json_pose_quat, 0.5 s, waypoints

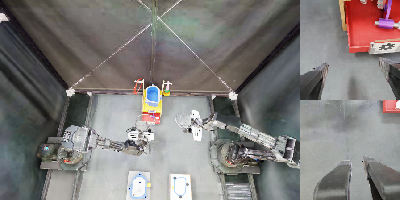R 102 -169 227, 1 52 -85, 100 0 1, 12. L 161 57 79, 79 -4 -61, -5 -100 -1, 61. Camera -167 16 1135, 44 0 -90, 2 -100 1
{"right": {"position": [0.102, -0.169, 0.227], "rotation": [0.187, -0.680, -0.681, -0.195], "gripper": 0.012}, "left": {"position": [0.161, 0.057, 0.079], "rotation": [0.008, 0.896, -0.025, 0.443], "gripper": 0.061}}

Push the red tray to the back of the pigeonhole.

{"right": {"position": [0.101, -0.169, 0.227], "rotation": [0.189, -0.681, -0.680, -0.195], "gripper": 0.011}, "left": {"position": [0.154, 0.005, 0.045], "rotation": [-0.001, 0.873, -0.027, 0.488], "gripper": 0.073}}
